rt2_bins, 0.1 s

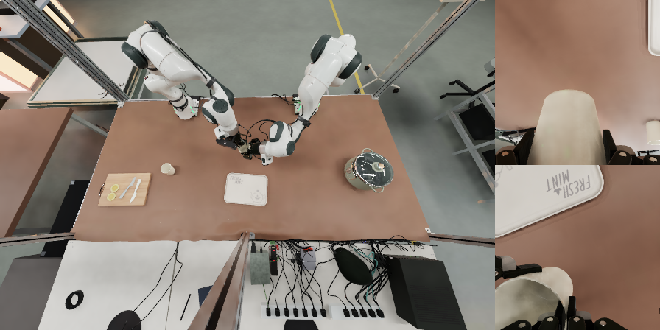R 428 -38 219, 5 14 -99, -41 -90 -15, 7. L 443 -1 198, -31 -66 -68, 91 -42 -1, 71. Camera 870 42 1068, -34 -3 -94, 0 100 -3

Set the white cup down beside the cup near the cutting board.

0 128 128 128 128 128 128 254 128 128 128 128 128 128 148
